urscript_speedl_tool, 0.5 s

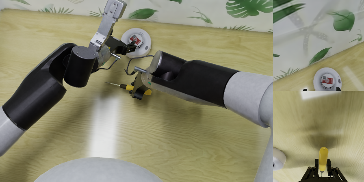R -7 1057 319, -33 94 8, -24 -1 -97, 19. L -46 996 452, 35 71 61, 87 -1 -49, 68. Camera 1105, 0 96 28, 100 0 0

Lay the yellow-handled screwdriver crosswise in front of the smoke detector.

speedl(in_tool([0.015, -0.020, 0.031, -0.07, 0.01, -0.20]), a=5) # right
rq_move(255) # right
speedl(in_tool([0.000, 0.000, 0.000, 0.00, 0.00, 0.00]), a=5) # left
rq_move(1) # left
